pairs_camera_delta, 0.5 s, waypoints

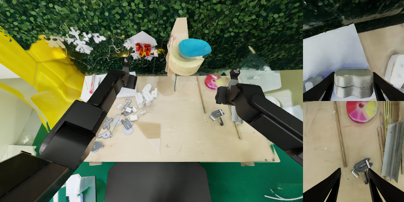R 315 -13 601, 7 7 100, 99 13 -8, 46. L -124 -101 744, 13 2 99, 97 20 -13, 65. Base. Camera 656, -1 -48 -88

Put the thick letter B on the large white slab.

R: position x=+0 y=+0 z=+0 grip=+1 | L: position x=+5 y=-5 z=-11 rotation rx=-0.8 ry=+0.1 rz=+0.4 grip=+14
